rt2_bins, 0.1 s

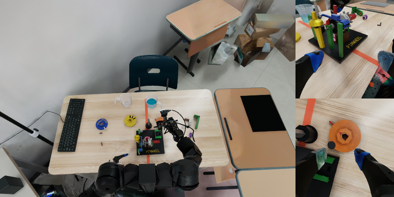R 387 -111 71, 46 18 -87, 28 -96 -5, 47. L 135 97 92, 63 -77 -14, -77 -63 1, 91. Camera -87 -10 1242, 50 0 -87, -3 -100 -2

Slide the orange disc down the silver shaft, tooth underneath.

0 130 128 126 126 128 128 123 128 128 128 128 128 128 1
